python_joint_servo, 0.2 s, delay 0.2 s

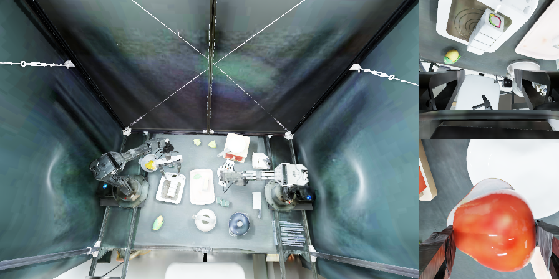R joints -7 9 18 -26 68 -154, 127 -111 96, 40 -10 -91, -85 33 -41, 47. L joints 43 -2 27 -35 88 -59, 66 203 158, -65 -13 -75, 30 -95 -10, 63. Camera -218 7 1238, 44 -1 -90, 2 -100 2
right.servo_j([-0.117, 0.153, 0.316, -0.448, 1.182, -2.685])
right.gripper.move(0.047)
left.servo_j([0.750, -0.034, 0.474, -0.617, 1.533, -1.035])
left.gripper.move(0.063)

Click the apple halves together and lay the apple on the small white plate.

right.servo_j([-0.117, 0.233, 0.321, -0.438, 1.193, -2.691])
right.gripper.move(0.041)
left.gripper.move(0.064)
